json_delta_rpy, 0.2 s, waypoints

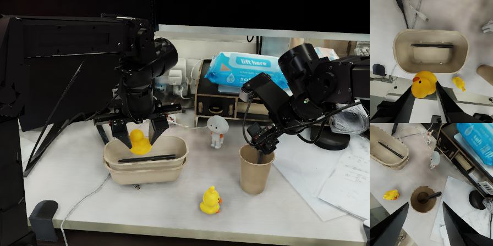R 314 -118 148, 51 32 -80, 68 -72 15, 64. L 299 136 130, 11 3 -99, 30 -96 1, 37. Camera -342 14 610, 83 4 -55, 5 -100 0

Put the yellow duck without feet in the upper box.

{"right": {"position": {"x": -20.0, "y": 21.2, "z": 1.8}, "rotation": {"roll": 0.4, "pitch": 3.0, "yaw": -7.6}}, "left": {"position": {"x": 16.1, "y": 9.2, "z": -6.7}, "rotation": {"roll": -0.4, "pitch": 0.5, "yaw": -3.2}, "grip": 0.00}}
